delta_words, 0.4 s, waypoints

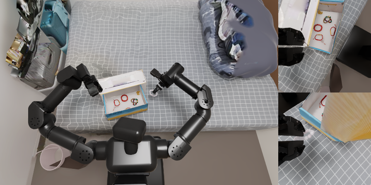R 137 1141 456, -27 96 1, 64 17 75, 12. L -294 960 377, 7 99 -8, -87 2 -49, 5. Camera 1360, 0 93 36, 100 0 0

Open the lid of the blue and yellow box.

R right 0 tipaway 0 close 12 L left 25 away 45 tipaway 2 tipleft 3 close 5
